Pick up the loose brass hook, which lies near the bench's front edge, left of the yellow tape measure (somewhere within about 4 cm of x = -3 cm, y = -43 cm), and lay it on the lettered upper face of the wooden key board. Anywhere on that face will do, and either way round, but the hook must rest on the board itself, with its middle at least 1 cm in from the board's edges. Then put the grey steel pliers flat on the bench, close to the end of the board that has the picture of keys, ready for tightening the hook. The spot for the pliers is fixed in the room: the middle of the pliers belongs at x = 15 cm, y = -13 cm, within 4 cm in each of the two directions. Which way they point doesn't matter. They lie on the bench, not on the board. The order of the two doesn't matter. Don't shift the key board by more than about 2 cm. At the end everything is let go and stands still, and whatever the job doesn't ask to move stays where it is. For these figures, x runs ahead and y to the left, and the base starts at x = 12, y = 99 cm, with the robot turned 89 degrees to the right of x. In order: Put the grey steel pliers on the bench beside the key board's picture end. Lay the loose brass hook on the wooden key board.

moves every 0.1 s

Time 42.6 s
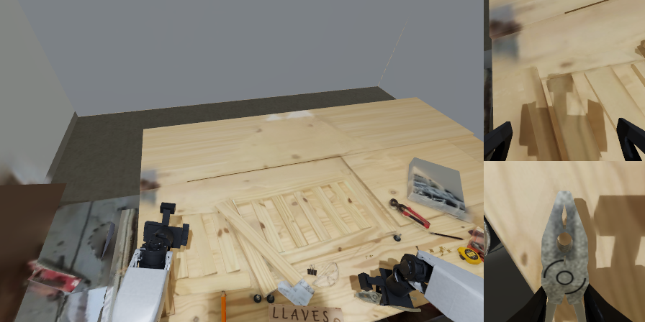C544 R619711313495600497514504599032e657610223 L445685362493561579599513499089e453656210 E500542

R486508503502498500490
R494507507
R499506507
R503504506
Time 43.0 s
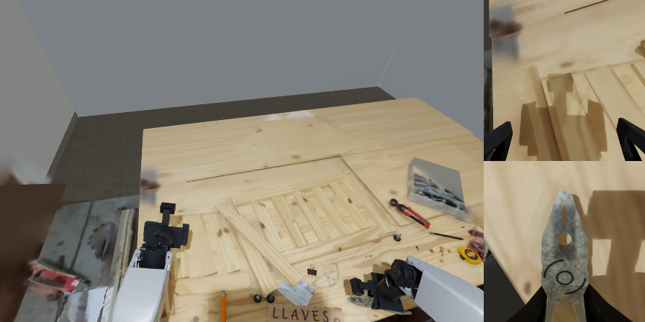C544 R613716311494600498512503599032e655614223 L445685362493561579599513499089e453656210 E500542

R504501508
R503500508
R503499508
R502498507
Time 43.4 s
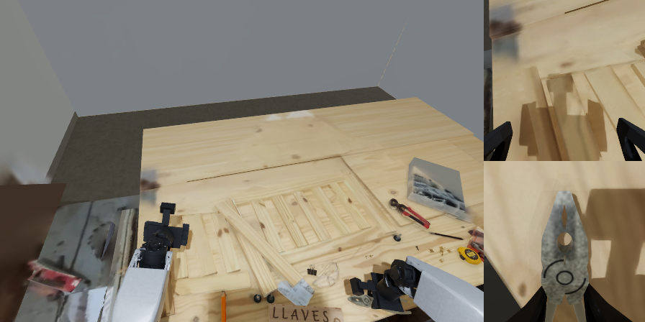C544 R614717312494600498512503599032e654615223 L445685362493561579599513499089e453656210 E500542

R502498506
R503498505
R503497506
R503497506
R502498505
R502498503
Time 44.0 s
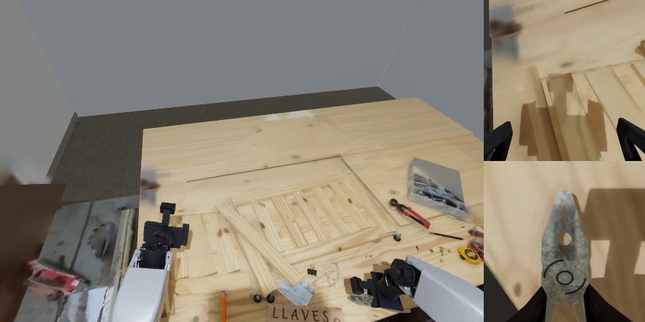C544 R614717313494600499512502599032e654615224 L445685362493561579599513499089e453656210 E500542

R501498501
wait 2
R500499501500500500519
R500499501500500500519
R500499501500500500517
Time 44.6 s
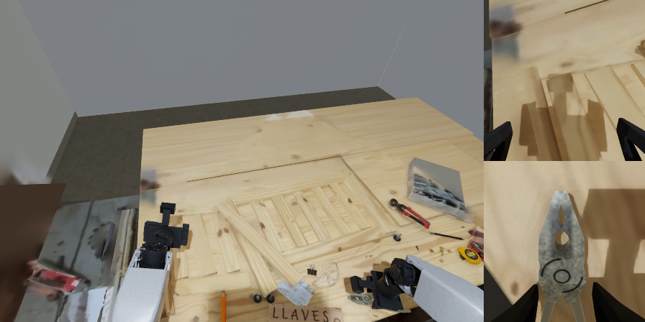C544 R615716314495600500512501599048e654615224 L445685362493561579599513499089e453656210 E500542

hold
R500501497
R500501498
R499501498
R501492499
R503483500
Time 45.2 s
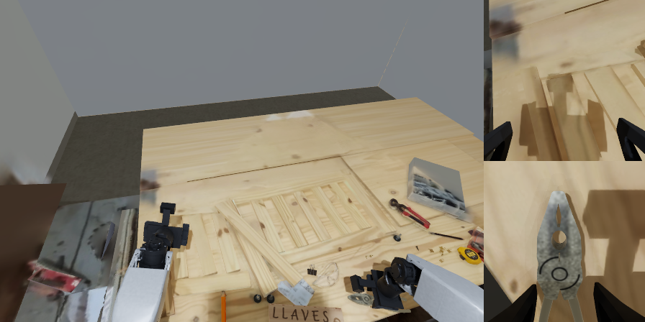C544 R615715314495600500511501599049e655613224 L445685362493561579599513499089e453656210 E500542

R517474505500497499500
R530470510501494499500
R551479515501487498500
R566487523501481498500
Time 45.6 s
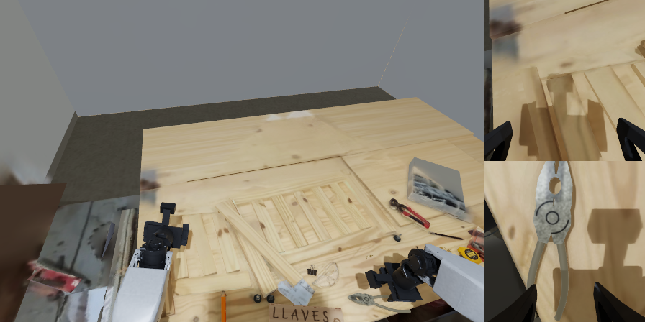C544 R627706318495600500496500600049e659606225 L445685362493561579599513499089e453656210 E500542

R575495525501480497494
R573497524501481497494
R571499524501481497490
R569500525501480498494
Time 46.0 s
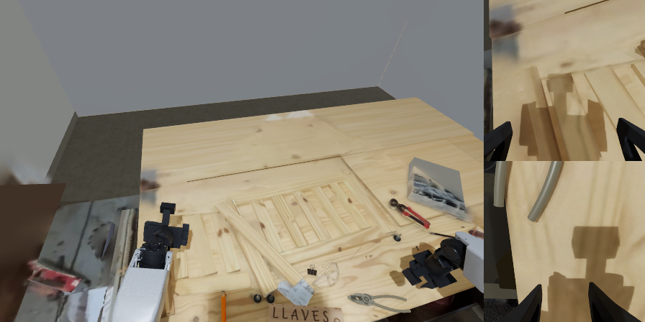C544 R657706327499600499466500594038e660603231 L445685362493561579599513499089e453656210 E500542

R559505523501483498490
R548510521501486499493
R530513514500491500500
R519513511500495500500
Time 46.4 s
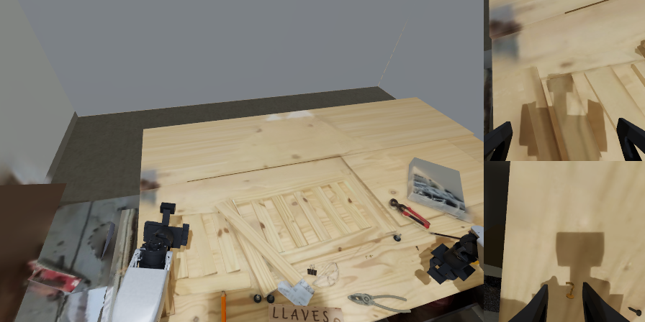C544 R676710333501600500450501587030e657605239 L445685362493561579599513499089e453656210 E500542

R511509509
R507506506
R502502503
hold
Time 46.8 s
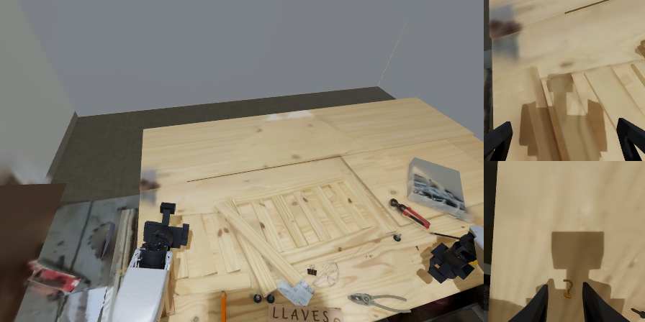C544 R678712335501600500449501586030e654608242 L445685362493561579599513499089e453656210 E500542

hold
hold
R501503501
R502506502
R501506503
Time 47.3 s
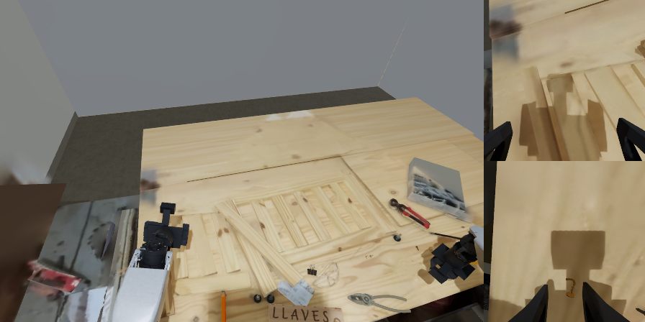C544 R679713335501600500449501586030e654608243 L445685362493561579599513499089e453656210 E500542

R499506504
R499506504
R501505503
R502505503
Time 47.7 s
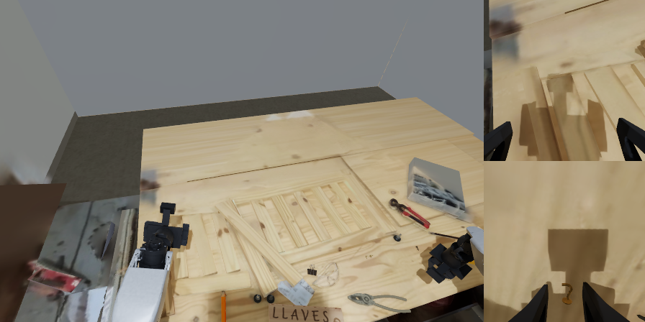C544 R679716336501600500449501586030e652610245 L445685362493561579599513499089e453656210 E500542

R503505503
R502504503
R502504504
R503505504
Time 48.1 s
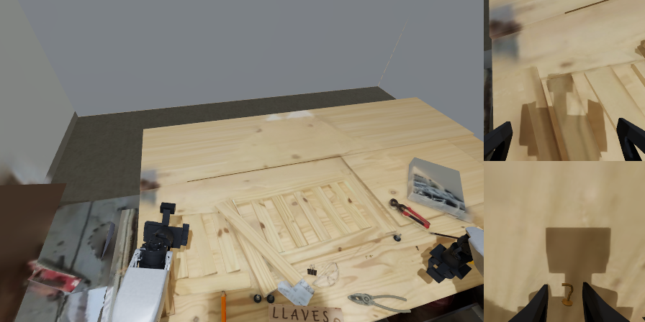C544 R681717337501600500449501586030e650611247 L445685362493561579599513499089e453656210 E500542

R502504503e498498508
R500500500
R500500500500500500500
R501501498
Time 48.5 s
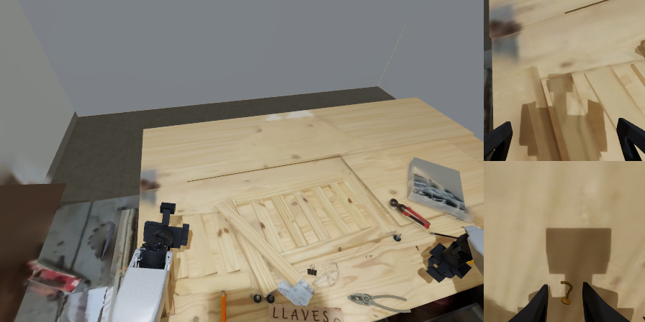C544 R681717337501600499448501585030e650610248 L445685362493561579599513499089e453656210 E500542

hold
R499502498
R499502498
R499502499500500500470
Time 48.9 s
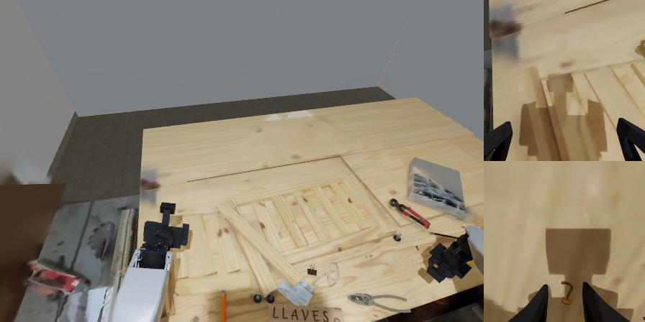C544 R682717337501600498448502585022e650610248 L445685362493561579599513499089e453656210 E500542

R499502500500500500470
R497501503501500501485
R496501505502500501493
R495502504502500501493
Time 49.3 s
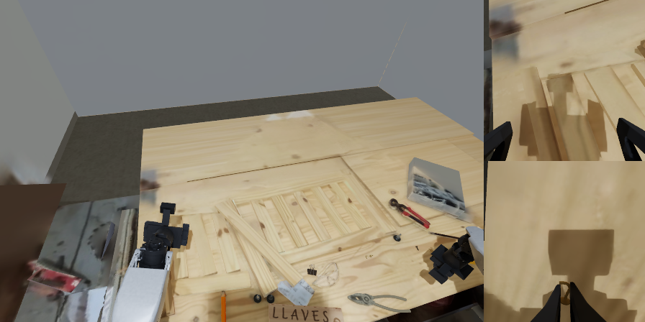C544 R683717336502600497447504585008e650610248 L445685362493561579599513499089e453656210 E500542

R495502504502500501493
R495502505
R496501505
R495501505
R495502504
R495502504
R495501505
R495501505
R496501505
R494494504
R490487503
R482474498501501501493
R483465492
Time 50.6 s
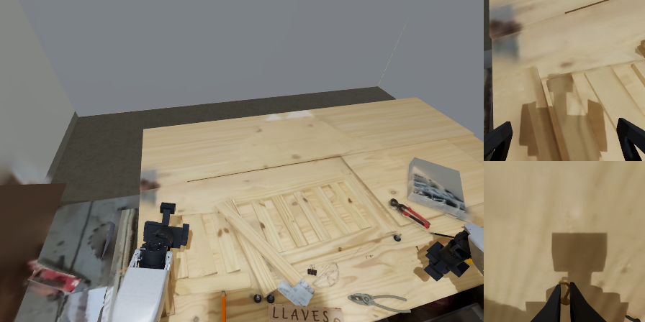C544 R675712336500600499448501586008e654607244 L445685362493561579599513499089e453656210 E500542

R469465488500502500493
R456471483500503500493
R442484481501503500493
R437495479500502501493
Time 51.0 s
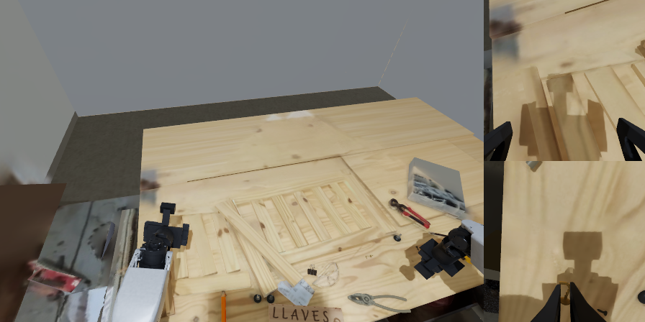C544 R658701332501600500453500588008e661599235 L445685362493561579599513499089e453656210 E500542

R436500478499502501493
R437500481500503501493
R436499482500503501493
R437499482500503501493
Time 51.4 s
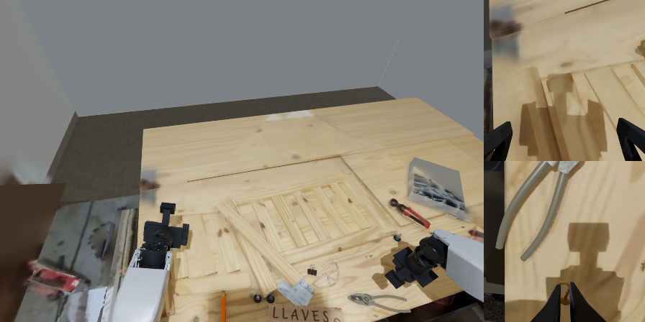C544 R633701324501600500458500591008e662601231 L445685362493561579599513499089e453656210 E500542

R436500482500503501493
R433501482500503501493
R433500481500502501493
R433500483501502501493
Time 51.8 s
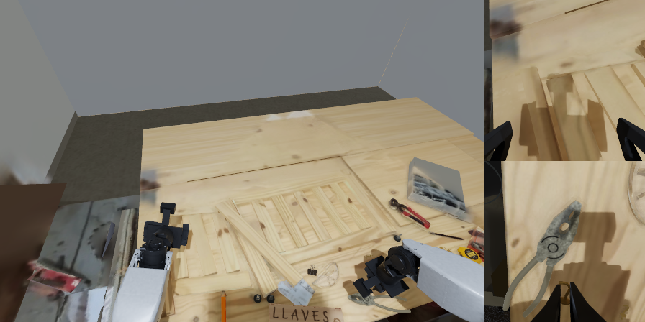C544 R608701317501600500463500593008e658606230 L445685362493561579599513499089e453656210 E500542

R434499483501503501493
R434499483501503502493
R433499483500503502493
R434499483500503501493e474531503
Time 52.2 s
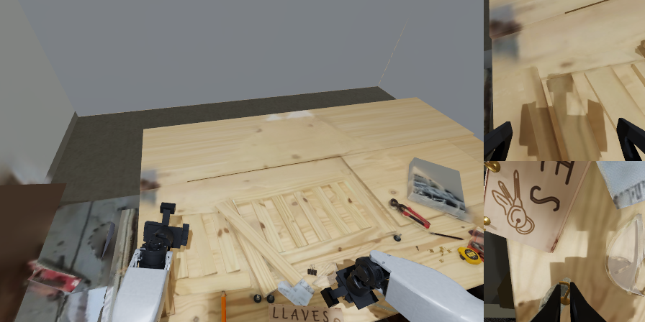C544 R584702310501600501468500595008e651616232 L445685362493561579599513499089e453656210 E500542

R433501485e471533504
R431504484
R441511486
R450514490
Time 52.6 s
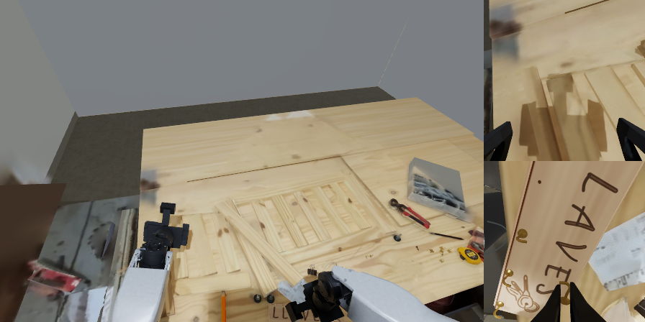C544 R559706302500600500467500595008e640627233 L445685362493561579599513499089e453656210 E500542

R466512497
R479512499
R489508501
R494506501
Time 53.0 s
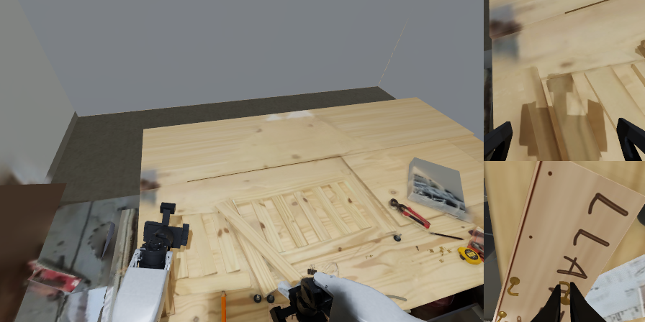C544 R551710301499600500468500595008e634632234 L445685362493561579599513499089e453656210 E500542

R497502501
R500500502
R500499502
R501499502
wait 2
R500503501
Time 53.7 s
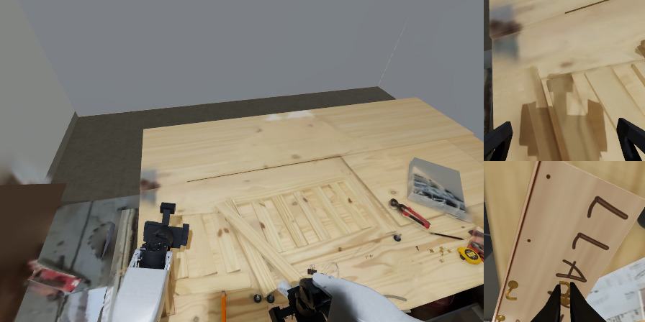C544 R551711301499600500468499595008e633633234 L445685362493561579599513499089e453656210 E500542

R500506501
R500507500
R500506499
R500506499
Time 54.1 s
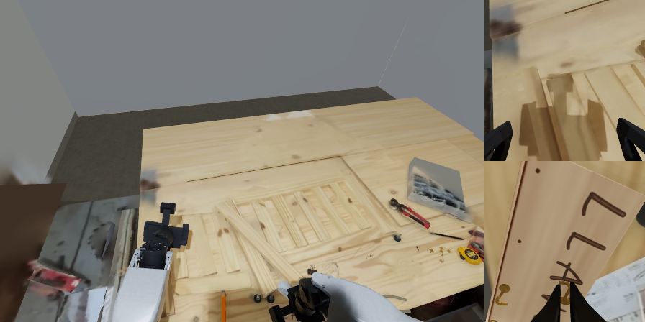C544 R551713302500600501469498595008e632633234 L445685362493561579599513499089e453656210 E500542

R500507498
R499507498
R499507498
R500500500
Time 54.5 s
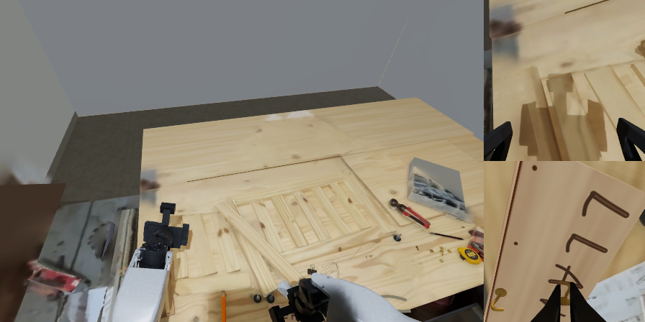C544 R551714303500600501469499595008e632634234 L445685362493561579599513499089e453656210 E500542

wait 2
R501499499
R501498498
hold
R501499499500500500517
R500499500500500500517
R500499499500500500513
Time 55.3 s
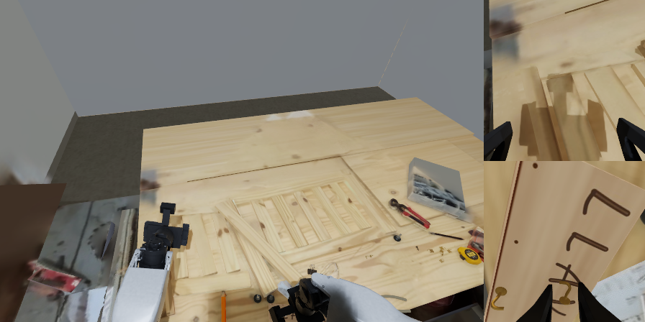C544 R552714303500600501468499595023e632634234 L445685362493561579599513499089e453656210 E500542

hold
hold
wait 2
R500493500
R499486500
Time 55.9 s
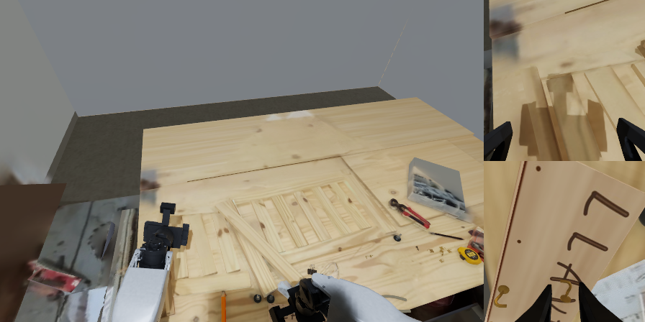C544 R551713302500600501468499595023e633633234 L445685362493561579599513499089e453656210 E500542

R500475501500500500512
R501467502500500500512
R501465504501500500522
R502468506502501500516
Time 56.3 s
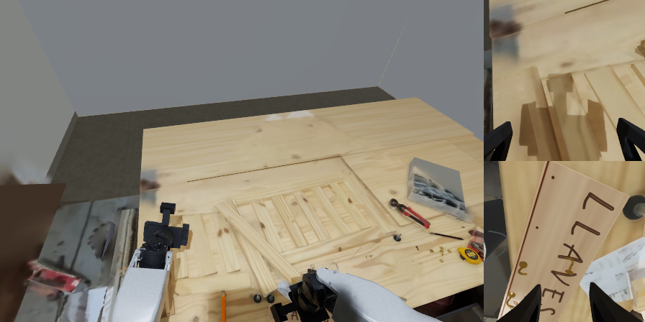C544 R551701301499600500468499595045e636630236 L445685362493561579599513499089e453656210 E500542

R501479504501501500508
R501488502
R501494502
R501498502
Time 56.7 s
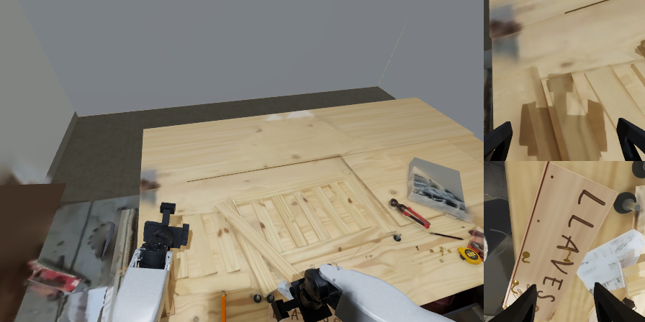C544 R551697301499600501468499595049e637629236 L445685362493561579599513499089e453656210 E500542

R501498502e498503498
R500498502
R500499502
R498501498
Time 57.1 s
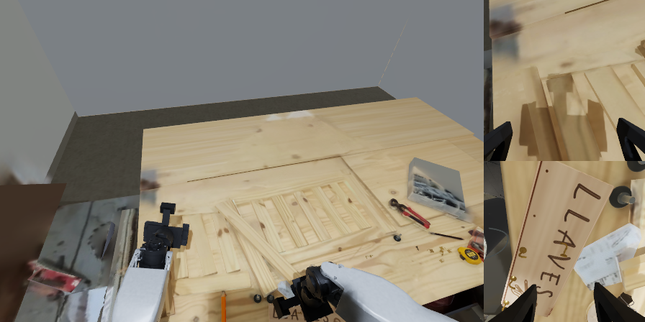C544 R552696303500600501469499595049e637629236 L445685362493561579599513499089e453656210 E500542

hold
hold
hold
hold
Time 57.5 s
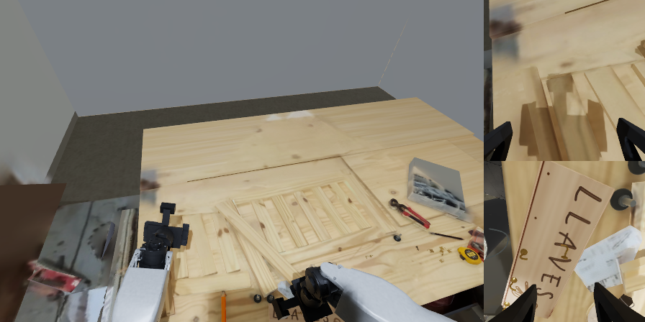C544 R552696302500600501469499595049e637629236 L445685362493561579599513499089e453656210 E500542

hold
hold
hold
hold
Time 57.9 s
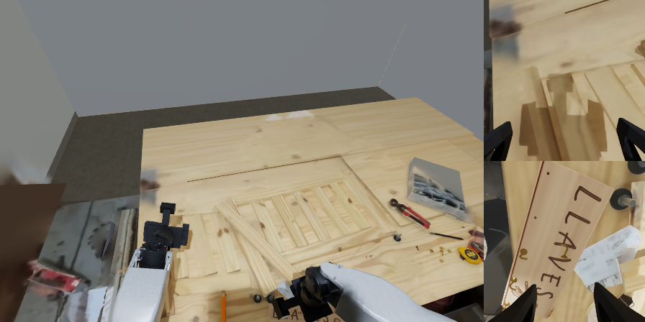C544 R552696302500600501469499595049e637629236 L445685362493561579599513499089e453656210 E500542

hold
hold
hold
hold
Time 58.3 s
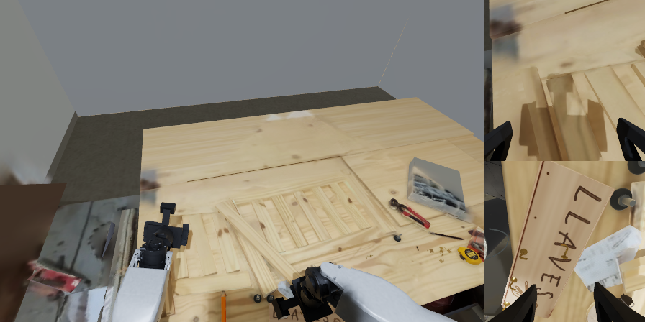C544 R552696302500600501469499595049e637629236 L445685362493561579599513499089e453656210 E500542

done
